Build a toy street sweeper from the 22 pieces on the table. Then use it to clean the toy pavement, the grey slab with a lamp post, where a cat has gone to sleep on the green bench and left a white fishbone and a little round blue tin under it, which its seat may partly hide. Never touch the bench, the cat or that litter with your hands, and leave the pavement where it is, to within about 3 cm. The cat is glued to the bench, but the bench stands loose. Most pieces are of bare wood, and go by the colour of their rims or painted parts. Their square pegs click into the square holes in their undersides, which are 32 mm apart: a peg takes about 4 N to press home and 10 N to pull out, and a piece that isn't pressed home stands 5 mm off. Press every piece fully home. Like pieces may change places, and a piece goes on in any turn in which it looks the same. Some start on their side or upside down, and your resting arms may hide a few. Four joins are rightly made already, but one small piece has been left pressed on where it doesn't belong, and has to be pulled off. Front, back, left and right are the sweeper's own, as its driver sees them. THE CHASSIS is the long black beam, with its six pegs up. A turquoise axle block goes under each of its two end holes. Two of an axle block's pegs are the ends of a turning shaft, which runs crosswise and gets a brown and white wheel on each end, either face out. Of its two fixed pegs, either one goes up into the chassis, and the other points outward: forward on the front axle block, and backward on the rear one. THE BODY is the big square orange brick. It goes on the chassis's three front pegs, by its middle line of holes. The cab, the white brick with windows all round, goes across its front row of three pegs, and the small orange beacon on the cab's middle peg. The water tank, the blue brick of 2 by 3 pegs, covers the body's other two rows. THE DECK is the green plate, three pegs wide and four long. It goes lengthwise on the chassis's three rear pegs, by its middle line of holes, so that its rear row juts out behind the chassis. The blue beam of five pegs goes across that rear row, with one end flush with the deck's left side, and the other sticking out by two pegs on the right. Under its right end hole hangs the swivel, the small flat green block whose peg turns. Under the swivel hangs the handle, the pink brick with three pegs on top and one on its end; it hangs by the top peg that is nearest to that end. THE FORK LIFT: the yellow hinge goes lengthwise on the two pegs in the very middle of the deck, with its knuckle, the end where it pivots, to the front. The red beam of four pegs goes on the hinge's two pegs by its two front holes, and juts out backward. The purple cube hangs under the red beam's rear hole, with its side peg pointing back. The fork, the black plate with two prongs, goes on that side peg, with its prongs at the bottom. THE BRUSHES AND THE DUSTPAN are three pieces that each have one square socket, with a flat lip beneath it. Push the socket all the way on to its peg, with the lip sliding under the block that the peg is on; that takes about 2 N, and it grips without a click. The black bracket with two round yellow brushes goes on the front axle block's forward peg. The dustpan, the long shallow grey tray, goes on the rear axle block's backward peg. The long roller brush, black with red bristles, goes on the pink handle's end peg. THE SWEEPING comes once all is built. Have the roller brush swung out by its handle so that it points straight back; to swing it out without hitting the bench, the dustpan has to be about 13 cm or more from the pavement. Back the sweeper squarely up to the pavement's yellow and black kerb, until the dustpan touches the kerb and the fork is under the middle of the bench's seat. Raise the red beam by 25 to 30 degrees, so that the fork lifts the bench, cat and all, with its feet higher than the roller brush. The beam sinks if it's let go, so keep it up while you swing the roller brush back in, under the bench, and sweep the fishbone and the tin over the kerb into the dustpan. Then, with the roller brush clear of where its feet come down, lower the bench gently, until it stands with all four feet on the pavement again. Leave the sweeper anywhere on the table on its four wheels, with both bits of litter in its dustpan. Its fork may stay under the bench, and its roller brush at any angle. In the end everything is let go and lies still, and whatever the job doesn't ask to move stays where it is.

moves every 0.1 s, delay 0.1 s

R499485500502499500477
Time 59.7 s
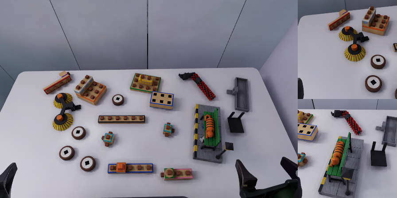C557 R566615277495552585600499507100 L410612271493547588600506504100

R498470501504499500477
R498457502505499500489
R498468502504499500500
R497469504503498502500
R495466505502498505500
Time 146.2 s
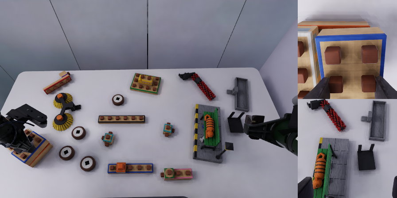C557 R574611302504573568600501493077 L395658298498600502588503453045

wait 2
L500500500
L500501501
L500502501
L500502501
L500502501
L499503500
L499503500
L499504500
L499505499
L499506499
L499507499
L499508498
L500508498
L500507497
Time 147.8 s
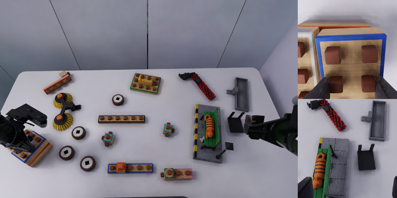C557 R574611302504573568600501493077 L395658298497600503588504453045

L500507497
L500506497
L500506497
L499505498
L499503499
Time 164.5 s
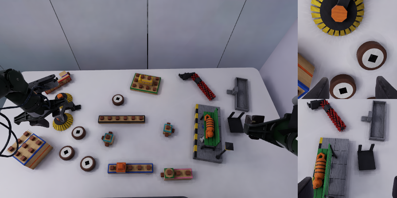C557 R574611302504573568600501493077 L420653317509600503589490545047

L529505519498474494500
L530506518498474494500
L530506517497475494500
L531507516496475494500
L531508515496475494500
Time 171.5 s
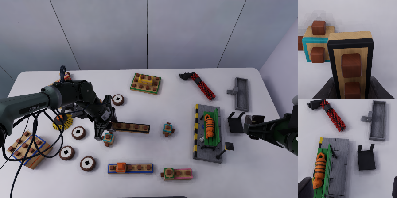C557 R574611302504573568600501493077 L471663316525597496511501599031

L511489481502504499490
L508488492503502498490
L506493498503500498490
L505497502503500498490
L506500504504500498490
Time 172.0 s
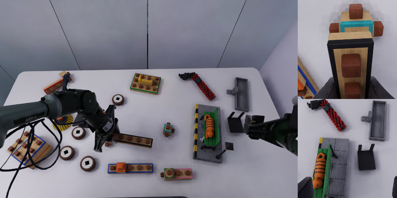C557 R574611302504573568600501493077 L473663306524597492517504598031

L506500505504500498490
L507501505503500498490
L506501504503499498490
L506502503502499498490
L506501504502499498490
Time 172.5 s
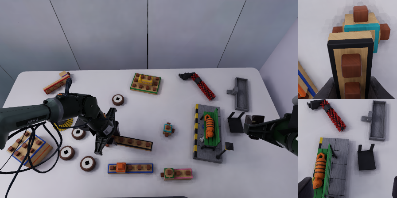C557 R574611302504573568600501493077 L473666305523597493519503598031

L507499506502499498490
L507498506502499498490
L507497506502499498490
L506498506502499498490
L506498506502499498490
L506498506502499498490
L506498506502499498490
L506498506502499498490
L505499504502499498490
L504500501
L503502499
L502503497
L502503498
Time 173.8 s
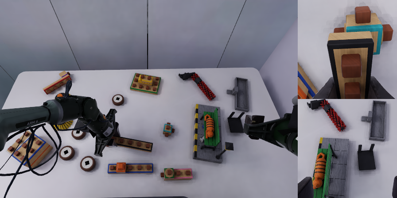C557 R574611302504573568600501493077 L473666305524597494519501598031

L502502498
L502502498
L502502498
L502502498
L502502498
L502502498
L502502498
L503498500
L504493502
L505493504
L507492507
L506492509
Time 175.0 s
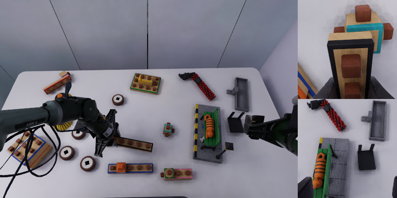C557 R574611302504573568600501493077 L474666305524597495519501598031

L505492508
L504493507
L503493506
L503493506
L503493505
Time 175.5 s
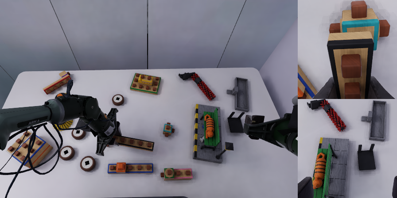C557 R574611302504573568600501493077 L475666305524597494519501598031

L503493505
L502495504
L501496503
L500497502
L500498501
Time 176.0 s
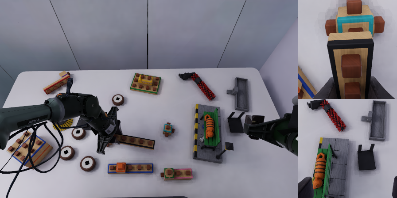C557 R574611302504573568600501493077 L475665306525597495518501598031

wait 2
L499499504
L497500506
L497501506
L497502504
L498502502
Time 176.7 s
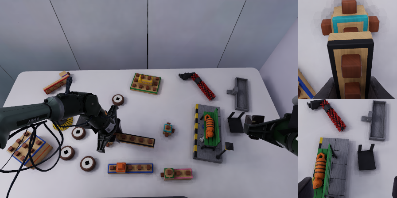C557 R574611302504573568600501493077 L475664308525597495518500598031

L498502501
L498502501
L498503501
L499502500
hold
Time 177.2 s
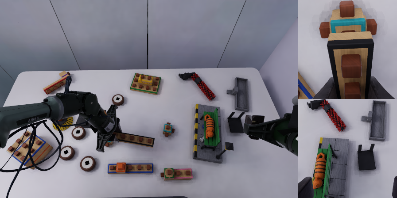C557 R574611302504573568600501493077 L475664308525597495518500598031

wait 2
L501502501
L502503501499499500490
L502503501
L501502501
L500501500
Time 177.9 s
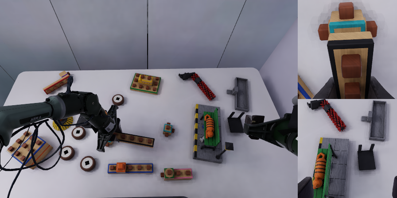C557 R574611302504573568600502493077 L475665308525597494518501598031

L500501499
L500501498
L500502498
L499503498
L499504498
L499505497
L499506497
L500505498
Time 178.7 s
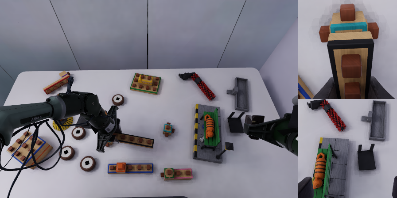C557 R574611302504573568600502493077 L474666308524597494519501598031

L500504498
L500504498
L500504498
L500504498
L500504498
L499503498
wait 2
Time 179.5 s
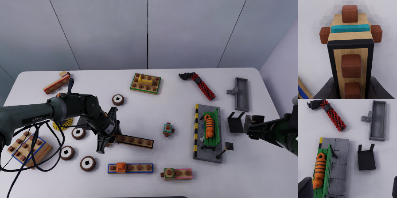C557 R574611302504573568600502493077 L474667307525597494518502598031

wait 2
L499505498500501500490
L497511497499502501490
L496512495499501503490
L495514493498501504490
L495511493498501502490
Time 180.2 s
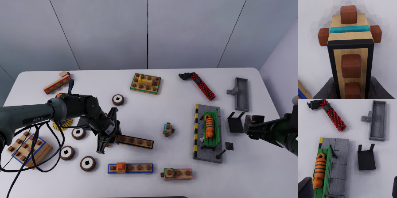C557 R574611302504573568600502493077 L474668307525597494518501598031

L495509492498501500490
L496507493497501500490
L496507494495501500490
L496508494495501503490
L496509495495501505490
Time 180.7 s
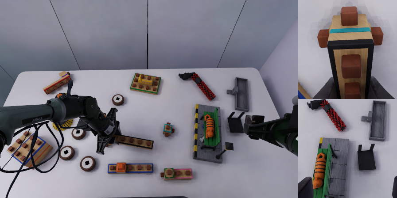C557 R574611302504573568600502493077 L474669307526596494518501598031

L498504498498501503490
L501500500501501501490
L501497501
L501494500502502500490
L501494500
L501495500
L500495500
L500495499
L500495500
L500495500
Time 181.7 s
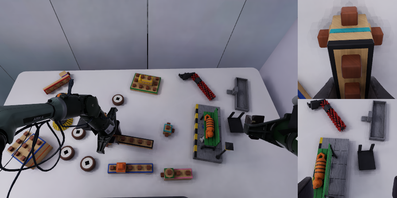C557 R574611302504573568600502493077 L474668308526596493517502598031

L501497500
L501498500
hold
hold
hold
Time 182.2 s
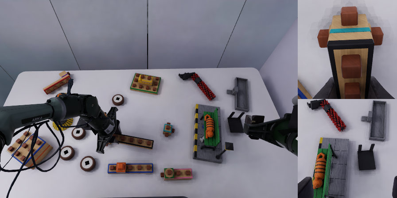C557 R574611302504573568600502493077 L474668308525597494519501598031

hold
R487495507503495502500
R474490514505490505500
R471489516506489506500
R466487518507488508500
R462486518508487509500
R466486516508488508500
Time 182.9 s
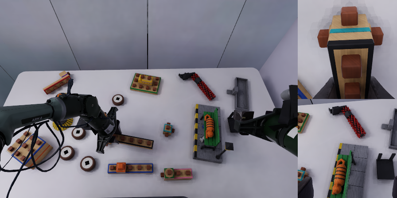C557 R564609306490570571599509505077 L474668308525597494519501598031

R464486514508488509500
R461487513508487509500
R464489511507488508500
R462490510507488509500
R459492509507488510500
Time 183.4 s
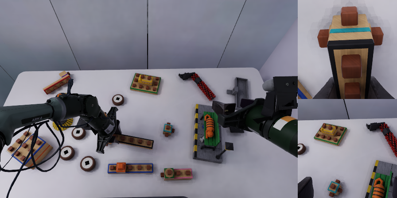C557 R549604311469560574595520523077 L474668308525597495519501598031

R462493507506489510500
R461494505505490511500
R458494504505491512500
R460495503504491512500
R460498502503493513500
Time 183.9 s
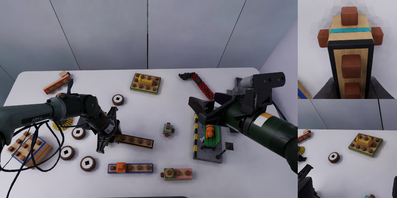C557 R532601312450548572586532539077 L474668308525597495519501598031

R458501500502494513500
R457503499502495513500
R461512497500498512500
R465520495497501511500
R472521495496502508500
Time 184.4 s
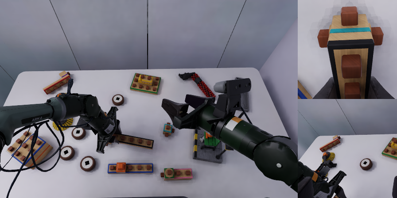C557 R514603311436537568576545547077 L474668308525597495519501598031

R480527494496505503500
R486534493495507498500
R492540492495508495500
R500544491496508492500
R505544490497508489500
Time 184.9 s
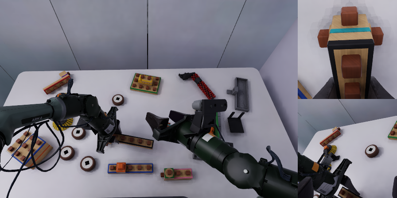C557 R506616308440541569577551538077 L474668308525597495519501598031

R508543489497508488500
R513543489498508485500 L500492499
R517542488499507483500 L500485500
R517535490500506484500 L500482499
R521533490501506483500 L505482505
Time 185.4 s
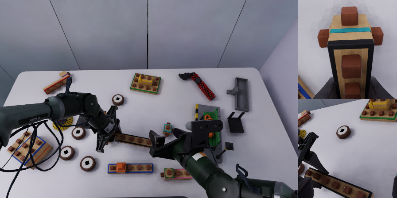C557 R511634303456553572589537527077 L474665308526597495519500598031

R524533490501506481500 L510483511
R521526492501504484500 L510487511
R522523493502504484500 L516495516
R523522493503503483500 L521502520497500501490
R522520494503503484500 L522504521497500501490
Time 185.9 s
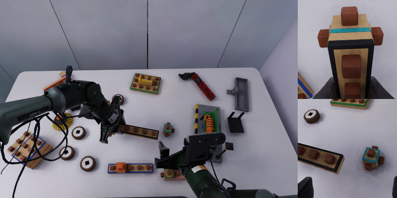C557 R519645299473560575596517521077 L480658314527596497519498598031

R519520496502503486500 L522505520497500501490
R515518497502502489500 L520506517497500502490
R512516497502501491500 L518507514497500502490
R510513498501501494500 L514507511497500502490
R507509499501501496500 L509506507
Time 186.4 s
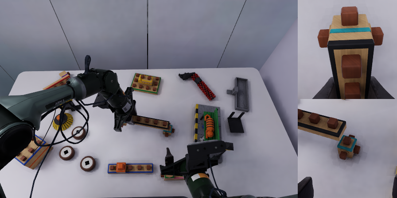C557 R526652298486562577598501518077 L489658323527596495520499598031

R504508500501500497500 L506510504
R502508500 L504512502
R501507500 L503514501
R500506500 L502514502
R500506500 L502513503
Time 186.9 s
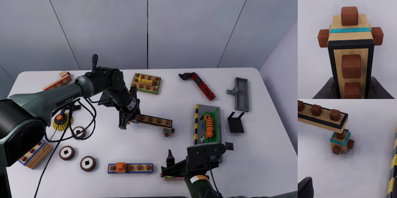C557 R528656298489562577599498516077 L492660325526596493520501598031

R500507500 L503512503
R500506500 L503511503
R500503500 L502509502
L501507502
L501505502
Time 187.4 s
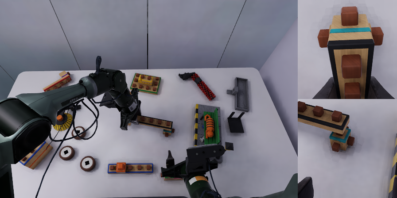C557 R528658297489562577599499516077 L492663325525597492521503598031

L501505502
L501505502
L500504501
L500502501
hold
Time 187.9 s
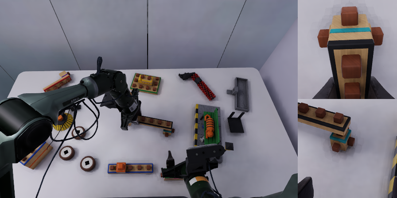C557 R528658297488562578599497517077 L492664326525597492520502598031

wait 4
L501501501500500499490
L502503502499500498490
L502503501
L501502501
L500501501
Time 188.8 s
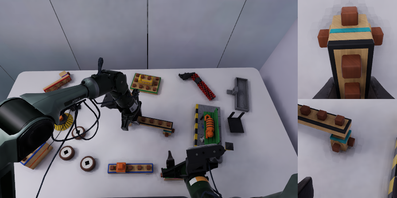C557 R528658298488561578598497517077 L493665326525597492521503598031

L499500500
L499501500
L498502499
L498503499
L497504498
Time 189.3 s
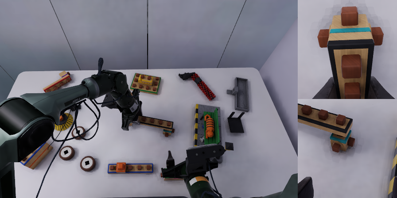C557 R528658298488561578598497517077 L493666326526596493521502598031

L497504498
L497505498
L497504498
L497504498
L497504498
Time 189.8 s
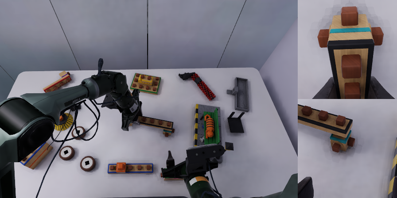C557 R528658298488561578598497517077 L493666326526596493521501598031

L497504498
L497504498
L497503498
L498503499
hold
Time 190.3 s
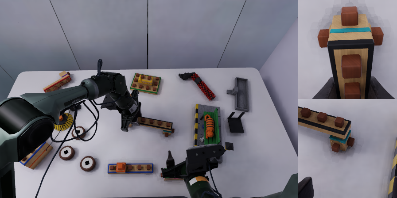C557 R528658298488561578598497517077 L492667326526596492520503598031

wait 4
L494511495498501503490
L487524490495503507490
L486525489495503507490
L479534482492504510490
L471541476490506513490
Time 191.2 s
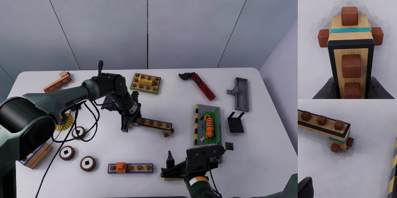C557 R528658298488561578598497517077 L492669326526596491520504598031

L467545473489507515490
L463548469487508518490
L458552463486509522490
L459551464486508521490
L459550465486508520490
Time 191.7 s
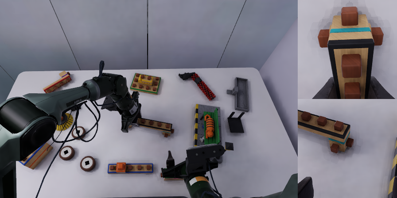C557 R528658298488561578598497517077 L492669325524597492520503598031

L460549465485508519490
L460549464485508518490
L460549464485508518490
L460549464485508518490
L460549464485508518490
L460549464485508518490
L460550464485508518490
L460550464485508518490
L460550464485508518490
L460550464485508518490
L460550464485508518490
L500500500500500500490
hold
L496505497
L494507496498501503490
L495504497498501501490
L496501498498500499490
L497501498
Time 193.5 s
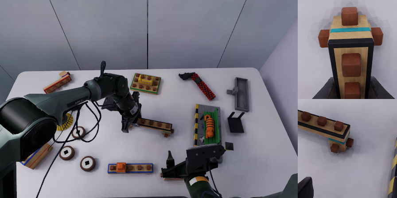C557 R528658298488561578598497517077 L492669325523597492520503598031

L497502497
L497502497
L497502497
L496502497
L496502497
L497502497
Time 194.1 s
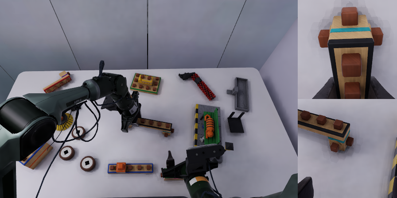C557 R528658298488561578598497517077 L492669325524597492521503598031

L498502497
L498502498
L498502498
L498502498
L498502498
L498502498
L498502498
R497489511501500506490 L499502499
R494479521502501511490 L499501499
R492476523502500513494 L499502499
